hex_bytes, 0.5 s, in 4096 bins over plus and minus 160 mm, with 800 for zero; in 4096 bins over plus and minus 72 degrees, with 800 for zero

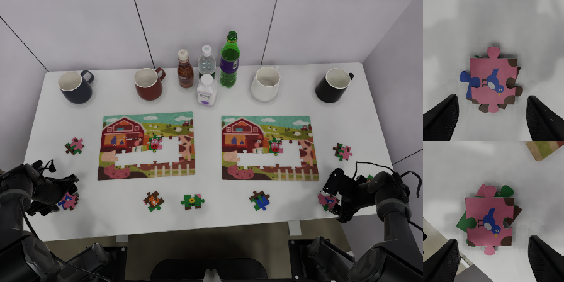R 382 816 148, -7 100 5, 57 0 82, 60. L -427 813 154, -1 100 0, 73 1 68, 59. Camera 848, 1 92 39, 100 -1 0

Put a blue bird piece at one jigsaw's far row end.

7FE80180480080080065F8017FA80280080080066C
